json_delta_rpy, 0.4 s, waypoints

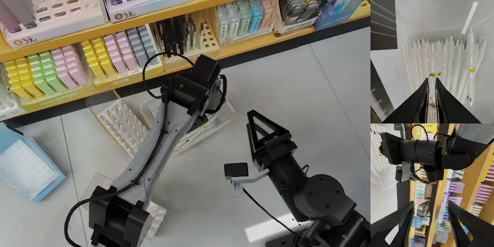R 277 -184 252, 98 15 -10, 8 16 98, 65. L 405 -83 62, 24 -1 -97, -94 -23 -23, 15. Camera 150 -3 792, 30 -10 -95, -30 -95 0

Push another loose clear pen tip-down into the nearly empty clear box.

{"right": {"position": {"x": 0.0, "y": 0.0, "z": 0.2}, "grip": 0.67}, "left": {"position": {"x": 2.0, "y": -1.3, "z": -5.6}}}
